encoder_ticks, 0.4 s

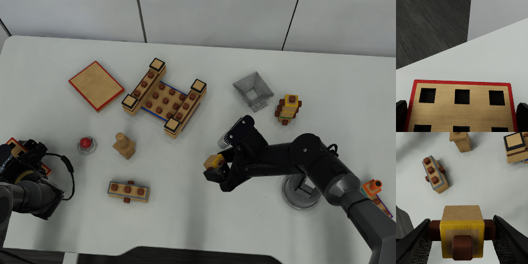R joints 23 97 -60 56 46 -66, 294 -30 169, 9 71 -70, 82 -45 -35, 54. L joints 0 106 -23 -62 -54 10, 296 462 69, 48 71 -51, 84 -55 2, 95. Camera 28 -14 943, 40 4 -92, 9 -100 0
2315,3156,1368,2690,2575,1293,54,2046,3252,1783,1339,1434,2164,95

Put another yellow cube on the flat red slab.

2315,3156,1368,2690,2575,1293,12,2067,3276,1798,1321,1552,2152,54
